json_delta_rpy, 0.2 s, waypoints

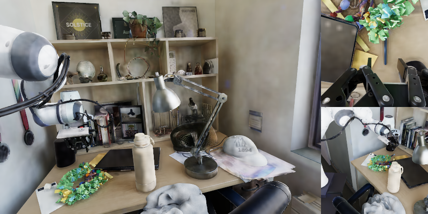R 594 369 120, 11 13 -99, -61 79 4, 54. Camera 59 -393 489, 89 42 -19, 42 -91 -7

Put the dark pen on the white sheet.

{"arm": {"position": {"x": 7.0, "y": 23.0, "z": -16.0}, "rotation": {"roll": -0.1, "pitch": -2.5, "yaw": 3.6}, "grip": 0.62}}
